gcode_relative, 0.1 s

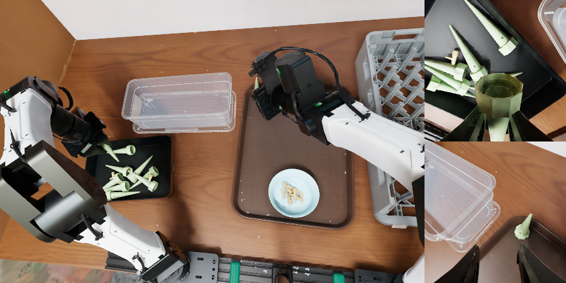R 421 65 149, 56 57 -60, 67 -74 -8, 32. L 270 457 137, 2 -11 -99, 77 -64 9, 17. Camera 40 24 754, 37 22 -91, 10 -98 -19

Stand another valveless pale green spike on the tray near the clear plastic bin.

T1 G91 G1 X-17.5 Y-1.1 Z2.5 A2.8 B-3.7 C3.6 S33.5
T2 G91 G1 X2.7 Y-26.2 Z8.9 A-2.7 B0.0 C1.7 S11.9
